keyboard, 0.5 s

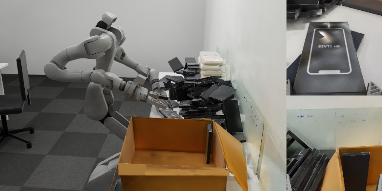R 124 624 1594, 93 34 -13, -15 2 -99, 119. L 163 894 2131, 26 60 -76, -94 -1 -33, 102. Base. Camera 923, 0 34 94, 100 0 0

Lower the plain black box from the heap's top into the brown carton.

L> d2 z18
